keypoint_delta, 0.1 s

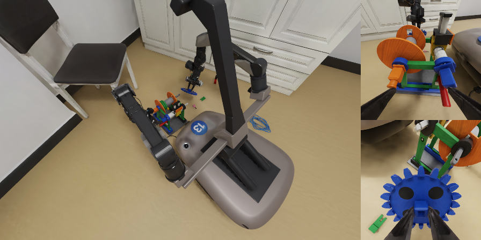R 80 896 855, -30 92 -25, -94 -24 22, 22. L -164 871 569, 50 71 49, 70 0 -71, 95. Camera 1061, 0 85 53, 100 0 0

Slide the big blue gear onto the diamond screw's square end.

R512512493474484476516497471 L500500500503500497497500503
